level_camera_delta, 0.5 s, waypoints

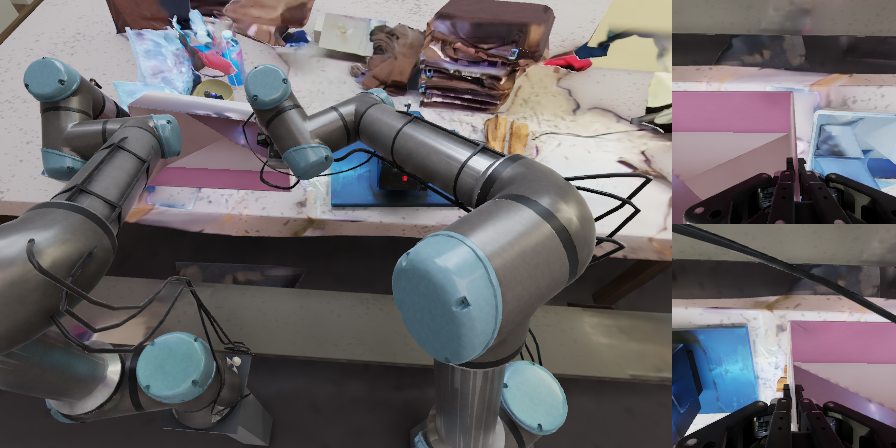R -103 710 672, 2 92 40, -100 0 5, 6. L -459 704 690, 2 90 43, -100 0 5, 6. Camera 1158, 1 84 55, 100 -1 0

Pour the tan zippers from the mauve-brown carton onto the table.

R497514462477501502494 L497515463476501502494
